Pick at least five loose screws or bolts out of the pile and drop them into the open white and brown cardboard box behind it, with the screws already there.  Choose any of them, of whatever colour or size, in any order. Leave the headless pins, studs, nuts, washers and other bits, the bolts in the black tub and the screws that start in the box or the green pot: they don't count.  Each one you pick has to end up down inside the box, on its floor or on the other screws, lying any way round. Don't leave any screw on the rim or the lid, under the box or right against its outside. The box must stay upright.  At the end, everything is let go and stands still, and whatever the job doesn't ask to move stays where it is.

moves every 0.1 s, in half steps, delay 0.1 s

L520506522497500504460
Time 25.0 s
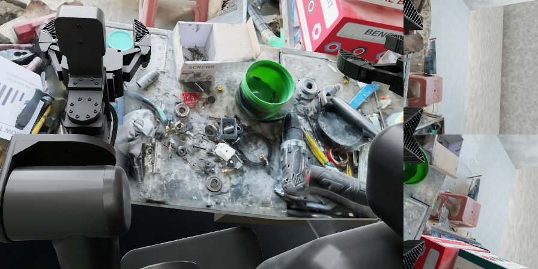C565 R592616354470557577593498537106e678610275 L477618355494528596600498507105e490646236

L541514542495500507460
L545512541495502505460
L545512541497502507460
L548512548496502509460e478490543
L557516552494504509460e474488550
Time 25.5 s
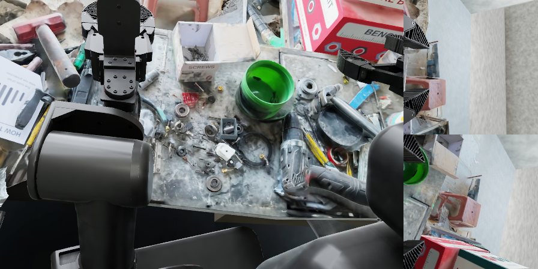C565 R592616354470557577593498537106e678610275 L487622365491532594600504508047e489645244

L532508535497502507465
L538508534496504509479
L542512545493502513490
L553516551493504515500
L538508536496504509500e480484541
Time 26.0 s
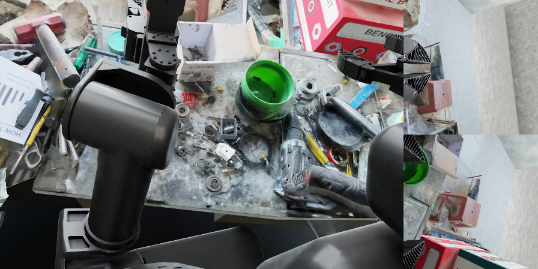C565 R592616354470557577593498537106e678610275 L497626376489535593599515506013e487642256

L538510534496504511500e473478544
L536514546494504519500
L555516551492508521500
L532508533495504515500
L537508531495508517500
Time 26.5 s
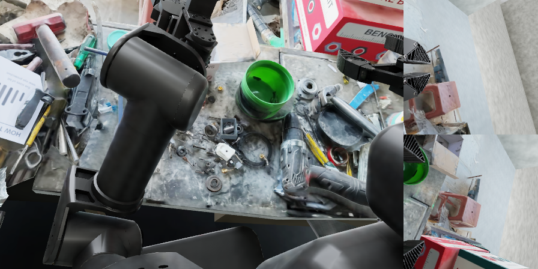C565 R592616354470557577593498537106e678610275 L507629385488538592596528501013e484637268

L543516541491510527500e482458562
L538510534494508523500e479460555
L530508532495510526500
L536514533492514531500
L535514529491516537500
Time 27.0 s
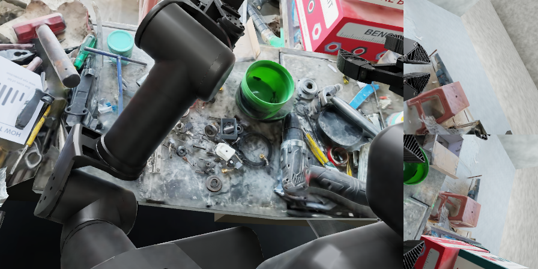C565 R592616354470557577593498537106e678610275 L517633395487542590585552488013e481626282

L530510524493516537500
L523508517493516535500
L517508509493516535500e475436544
L511504504493518535500e470432541
L506500503495518536500
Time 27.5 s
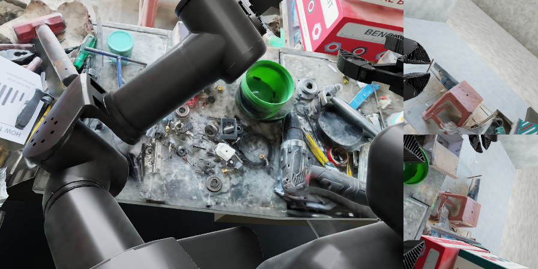C565 R592616354470557577593498537106e678610275 L523636397487544589565572474013e478615291

L503502494495518536500
L500506488493520535500
L497500481493520535500
L496498479496520534500
L495500473494522533500e468422516
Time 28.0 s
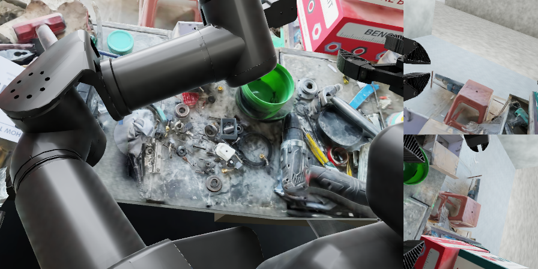C565 R592616354470557577593498537106e678610275 L524637394490546588535585460013e471599297

L488500467494522533500e467414514
L484490464496524532500
L484496454492524531500
L482498444492524531500
L479498439492524531500
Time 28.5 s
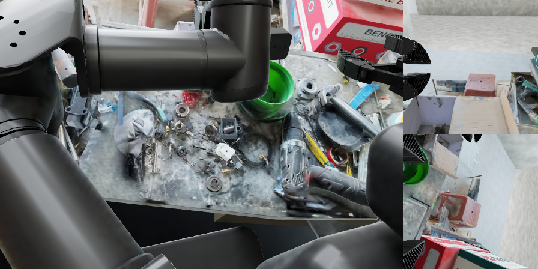C565 R592616354470557577593498537106e678610275 L522637382495550586501586450013e464580298

L476498434489524526500e472406487
L476496434490522522500e473404481
L477492449493516517500
L482498446490514512500
L482500435488516510500
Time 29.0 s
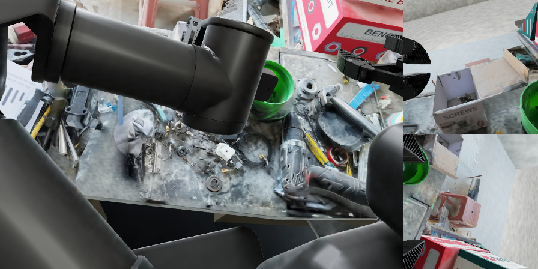C565 R592616354470557577593498537106e678610275 L517638366501558581476579443013e458561294

L479498431488516510500
L484498456493510507500e492444476
L488498457491508502500e493446472
L487500440485510503500
L481502429483510503500
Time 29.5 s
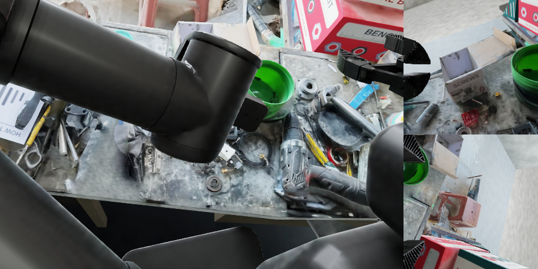C565 R592616354470557577593498537106e678610275 L514639351507568573466571438013e453548286

L488498455490506500500
L491500453486504497500
L494504438479504494500
L490504433479504492500
L494504434476502487500
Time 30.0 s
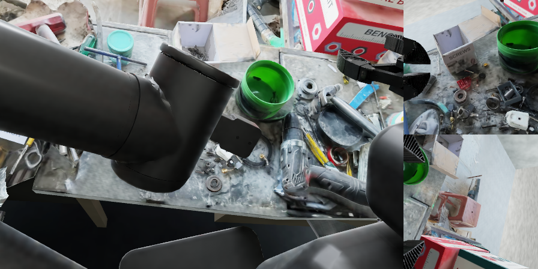C565 R592616354470557577593498537106e678610275 L512640333514580558466559427013e446540272

L497508430470498486500
L499500461481498490500
L504502466482498488500
L507508452472496485500
L509510453468494484500e484508466
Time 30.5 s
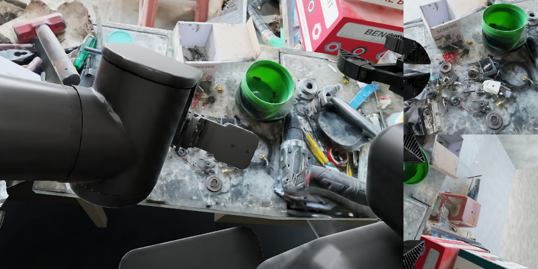C565 R592616354470557577593498537106e678610275 L513642319524590537473543414013e440540260

L512510458467492483500e488508479
L515510466467492483500
L516510470468492484500
L509506483482496488500
L510506488483496491500
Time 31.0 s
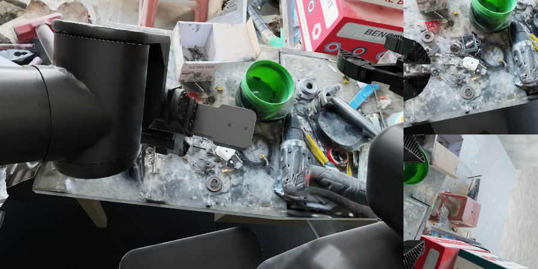C565 R592616354470557577593498537106e678610275 L516645311533593517482524405013e438542257

L514508482480494490500
L513508486481496490500
L508504491487498495500
L507504493489498496500
L510504492487498493500
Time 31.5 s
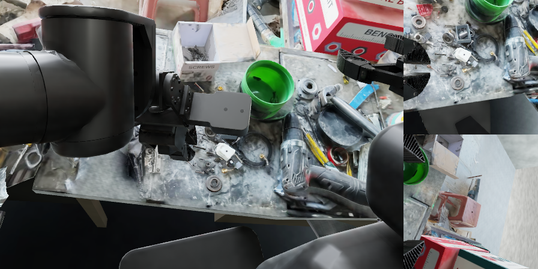C565 R592616354470557577593498537106e678610275 L519646308540592503487509401013e438544260

L510506490485498493500
L510506490485498495500
L510506492487498495500
L505502497493498497500
hold
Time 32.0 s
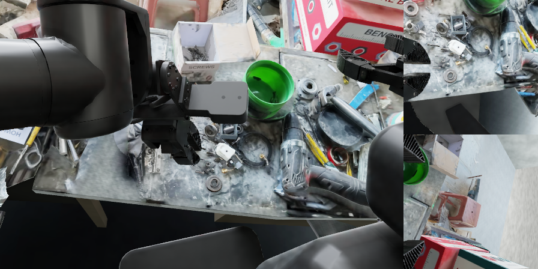C565 R592616354470557577593498537106e678610275 L521647306543590495488500401013e439544263

hold
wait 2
L508512500e508496514
L521542498500502500500e529486548
L530578493498504500500e557478586
L529596489e576482602
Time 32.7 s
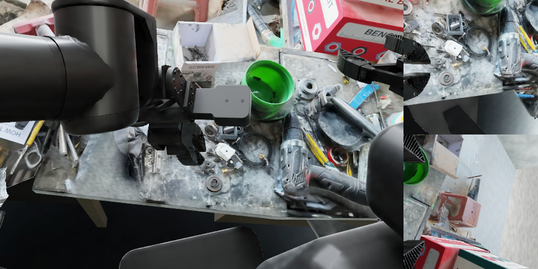C565 R592616354470557577593498537106e678610275 L526655307545589496487502401013e444543270

L517592487e576492594
L506564489497498504500e555500562
L497530493e524502525
L496508497
hold
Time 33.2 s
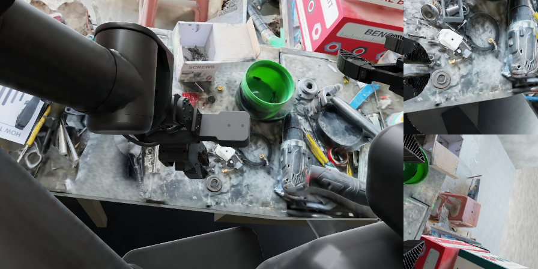C565 R592616354470557577593498537106e678610275 L529668305544590495488500401013e456542285

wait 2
L502510498
L506518499
L509520498
L508516500
L506514499
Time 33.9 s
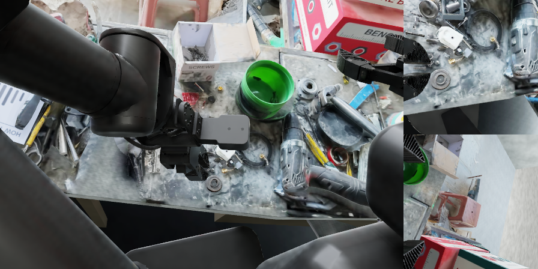C565 R592616354470557577593498537106e678610275 L530671305544590495488500401013e457544287

L506514501
L506514501
L504510501
L502506500
hold
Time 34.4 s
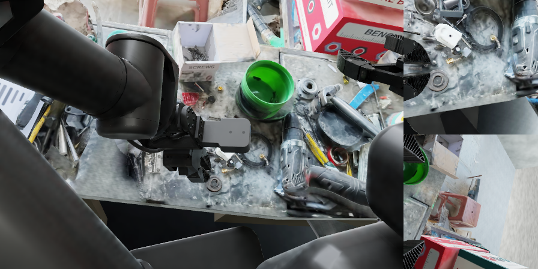C565 R592616354470557577593498537106e678610275 L531674305544590495488500401012e458546289

hold
L498504500
L498504500
L496504497
L496502497
L496504497
L496504497
L496502497
L496502497
L496504497
L496504497
L496502497500500502488
L496500497500500502488
L496500497500502502494
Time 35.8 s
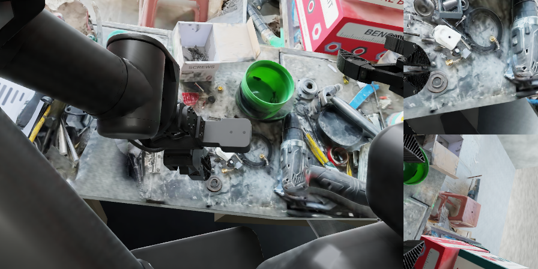C565 R592616354470557577593498537106e678610275 L531674305544590495488500401004e458546289

hold
hold
hold
L500486500
L500472500
L501446529502494498497
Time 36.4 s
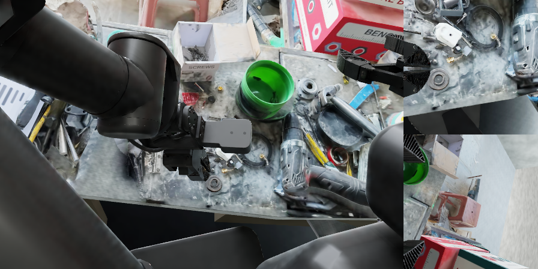C565 R592616354470557577593498537106e678610275 L530672304543590494487499401004e458544288

L501428557503488496497
L502438576507488495497
L499456577507490495497
L500462573505490497497
L503474547505494497497
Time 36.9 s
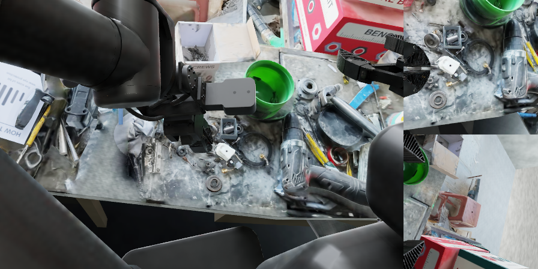C565 R592616354470557577593498537106e678610275 L530659319545589500497501400004e457538284

L503478547505494497497
L502476562503492496497
L502472576505490497497
L504482545502494498497
L504484545502494498497
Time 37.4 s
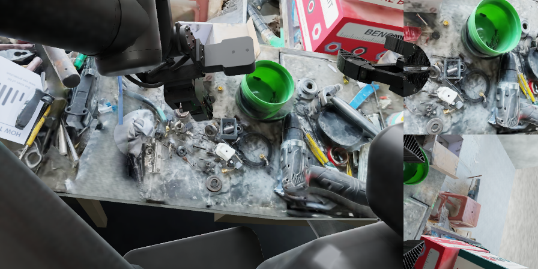C565 R592616354470557577593498537106e678610275 L529654333546589505504504400004e459538285

L502482562503492496497
L502478576505492497497
L504486545503496496497
L505486546503494496497
L502484562503492496496
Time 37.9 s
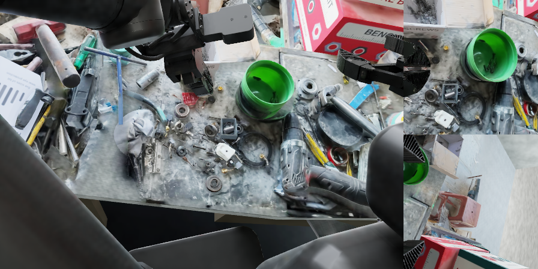C565 R592616354470557577593498537106e678610275 L528651345547588509509505401004e461539288

L502480576505490497497
L504488545503494496497
L504492545502496498497
L502494562503492496497
L504490576503490496497
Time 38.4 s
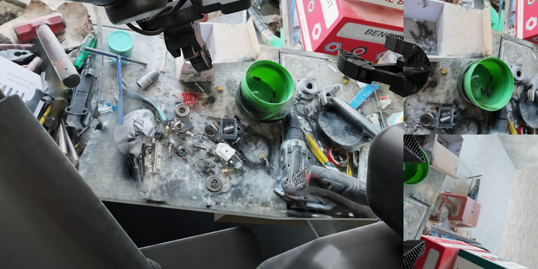C565 R592616354470557577593498537106e678610275 L528649361547587514516507402004e464542292

L504494545501494496497
L504508545503494496497
L504522556503492496497
L505524558503492496497
L508512534
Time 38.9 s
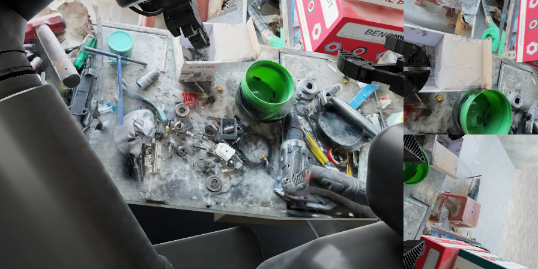C565 R592616354470557577593498537106e678610275 L527653375548586518523508403004e468548298

L508520514
L509528506
L507532503500498498497
L503524505
L504520503e491524502
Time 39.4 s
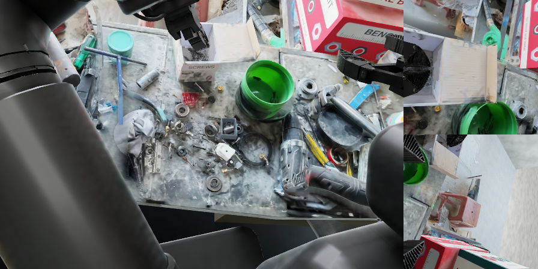C565 R592616354470557577593498537106e678610275 L528660376548586519524508403004e470554300

L503516505e492522500
L505510505
L503508507
L505510505
L505510505
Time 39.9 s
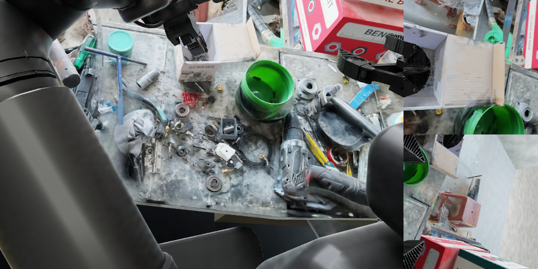C565 R592616354470557577593498537106e678610275 L528663376548586519525507403004e469557301

L506504503
L503500505
L503498505
L504496503
L504496503
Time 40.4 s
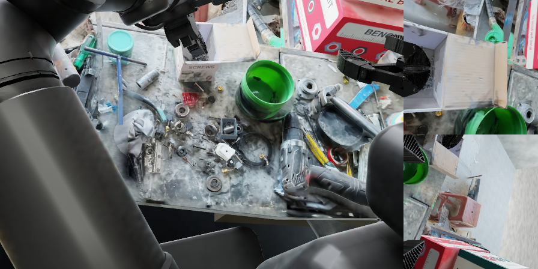C565 R592616354470557577593498537106e678610275 L529664376548585519524508403004e470558301

L504496503
L504496503
L502498502
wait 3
L500498500502498500514
L500496500502498500510
L500496498500500500507
hold
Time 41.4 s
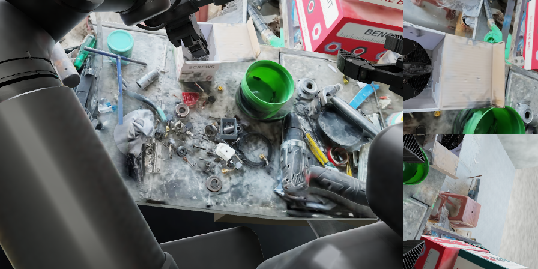C565 R592616354470557577593498537106e678610275 L529664377548585520525509403013e469556301

hold
hold
L494456497498502500500
L493416493
L494420477502506502500
L500452447500512502500
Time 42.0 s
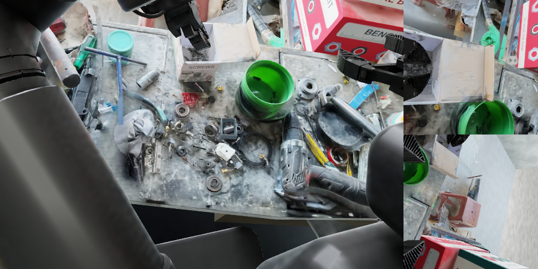C565 R592616354470557577593498537106e678610275 L529651372549586517521508402013e467550297

L496472438497512504500
L496488436497510504500
L499500431498510502500
L498508424496510501500
L497504453498506502500
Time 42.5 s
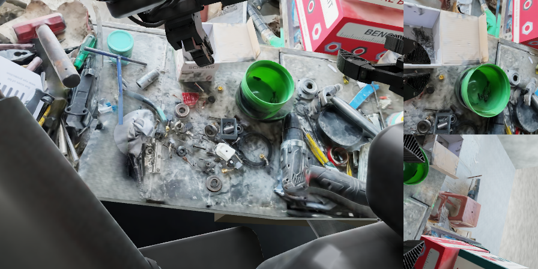C565 R592616354470557577593498537106e678610275 L529649356549587510511506401013e461543291

L499508453498508502500
L499514439497510504500
L500518427497510504500
L499510453500506502500
L497514453498506502500
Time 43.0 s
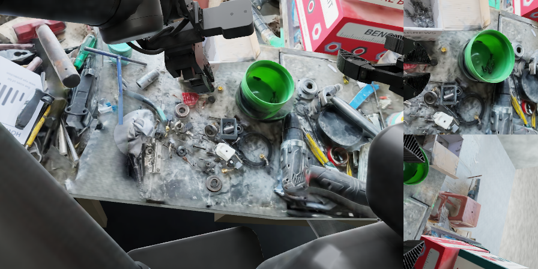C565 R592616354470557577593498537106e678610275 L529651343548588506504504400013e458540287

L497520440498510502500
L499524429496510501500
L501514453498506502500
L500518455498508502500
L499526443498510502500
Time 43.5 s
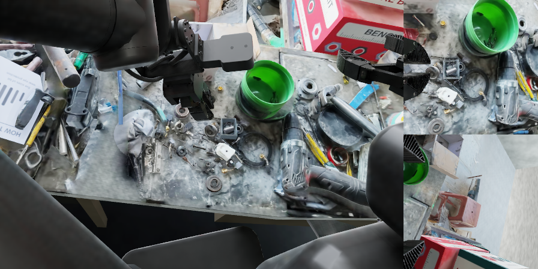C565 R592616354470557577593498537106e678610275 L529655330547588501496503400013e456540285

L499530433496508501500
L499520451498506502500
L499524465498506502500
L499528473
L499528471498504500500
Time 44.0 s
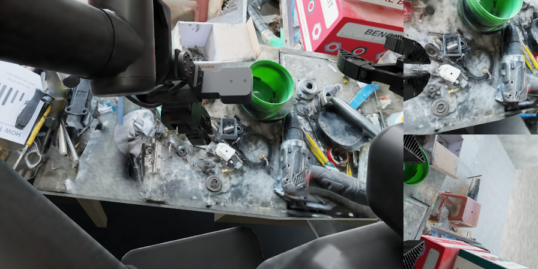C565 R592616354470557577593498537106e678610275 L529662319546589497491501400013e455541284

L501522476
L500518480
L499516484498502502500
L499514485
L498514487
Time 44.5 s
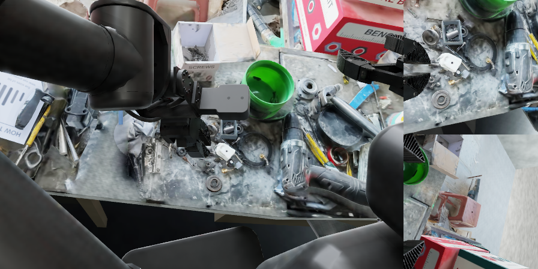C565 R592616354470557577593498537106e678610275 L529665315546589495488501401013e454544285

L499514485500502502500
L499514484
L498510489
L497506493
L498504498
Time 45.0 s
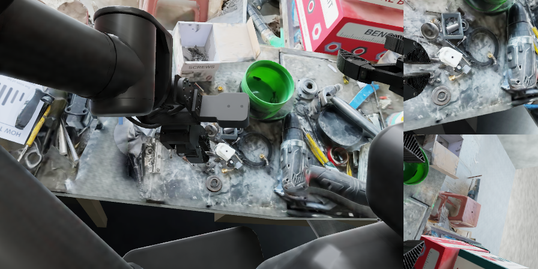C565 R592616354470557577593498537106e678610275 L529667313545589495488500401013e455545286

L498504498
L498504498
L498504498
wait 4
L502510498
L506518499
L506518499
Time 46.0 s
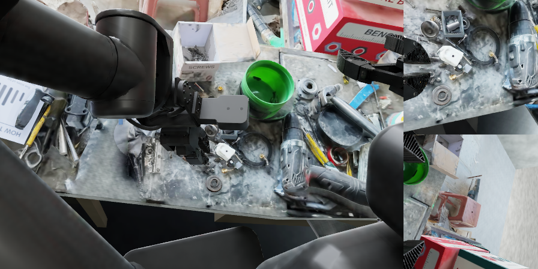C565 R592616354470557577593498537106e678610275 L530670312545589495488500401013e455546287

L506514501
L506512501
L508512502
L508512502
L506508501
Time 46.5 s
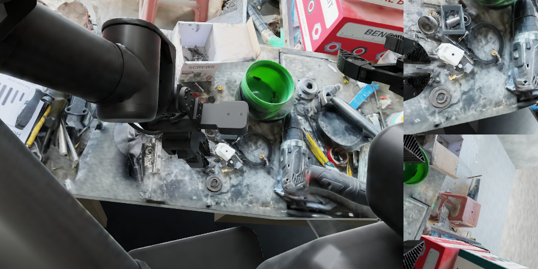C565 R592616354470557577593498537106e678610275 L531673312545589494488500401013e456548289

L504502501
hold
hold
hold
L500500500498502500487
L500500500498502500487
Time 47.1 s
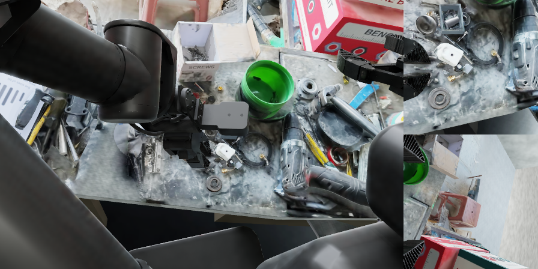C565 R592616354470557577593498537106e678610275 L531674312545589494487500401007e457549290

L502500500500500500493
L502500500500500500495
L500500498500500500495
L500500498500500500495
hold
L500486498
L500472500
